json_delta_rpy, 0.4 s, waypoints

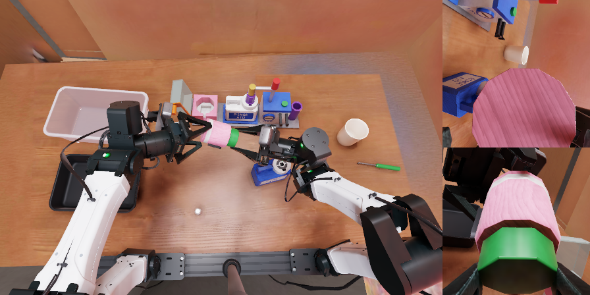R 309 -5 219, 27 96 0, 93 -26 25, 45. L 310 86 247, 31 -87 -38, 17 -35 92, 85. Camera 68 36 801, 35 0 -94, -3 -100 -1

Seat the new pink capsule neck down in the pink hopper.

{"right": {"position": {"x": 0.1, "y": -0.1, "z": 0.0}, "grip": 0.00}, "left": {"position": {"x": 3.8, "y": -18.5, "z": -24.5}, "rotation": {"roll": 0.4, "pitch": 3.8, "yaw": 0.4}, "grip": 0.92}}
